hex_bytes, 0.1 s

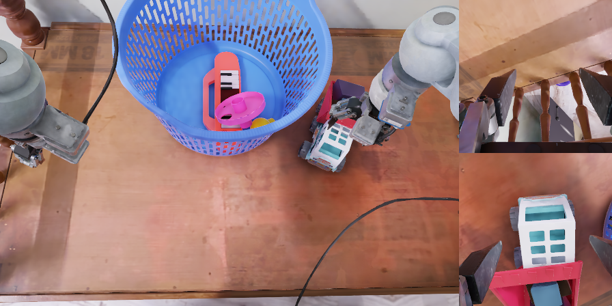R 295 680 304, -8 100 -3, -90 -6 43, 84. L -307 606 241, -24 96 16, -40 6 -92, 59. Camera 865, 5 93 36, 100 -5 0

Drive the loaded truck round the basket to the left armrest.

80080689B80E7FD80300C80080080080080080067A
